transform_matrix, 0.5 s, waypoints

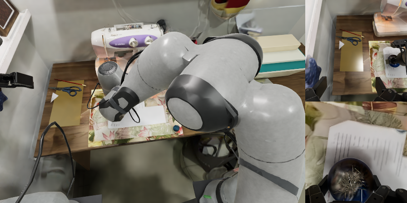R 468 99 16, 11 1 -99, 15 -99 0, 79. L 352 354 392, 48 -2 -88, -2 -100 1, 88. Camera -18 6 817, 54 -9 -84, -13 -99 3
right matrix: 0.983 0.148 0.108 0.468 0.147 -0.989 0.013 0.099 0.109 0.003 -0.994 0.016; gripper: 0.079
left matrix: 0.878 -0.017 0.478 0.352 -0.009 -1.000 -0.019 0.354 0.478 0.012 -0.878 0.392; gripper: 0.088

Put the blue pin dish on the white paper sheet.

right matrix: 0.985 0.140 0.102 0.467 0.139 -0.990 0.013 0.098 0.102 0.001 -0.995 0.017; gripper: 0.088
